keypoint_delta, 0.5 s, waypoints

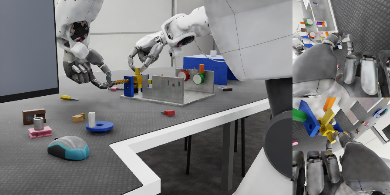R -31 155 1264, -30 87 -40, 79 0 -61, 14, tips -48 -85 193, -47 -107 193, -28 -79 94, -8 -80 88, 11 -86 81. L -126 185 1141, 75 64 -16, -55 74 38, 12, tips -45 88 187, -46 112 189, -26 85 90, -5 87 85, 13 92 75. Camera 251, 0 20 98, 100 0 0

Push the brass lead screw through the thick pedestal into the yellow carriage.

R500500500510501493491500508t500500500m500500500 L507501508506491494493509504t500500500i500500500
